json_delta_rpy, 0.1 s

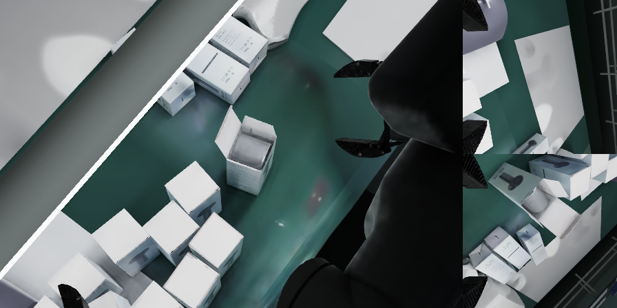R 199 -116 245, 78 26 -56, 58 -65 50, 105. L 365 435 322, 74 -33 -59, -39 -92 3, 105. Camera 87 313 1254, 19 -24 -95, -79 -61 0

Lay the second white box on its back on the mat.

{"right": {"position": {"x": -4.8, "y": -4.1, "z": -1.0}, "rotation": {"roll": -0.5, "pitch": 0.4, "yaw": -0.5}}}
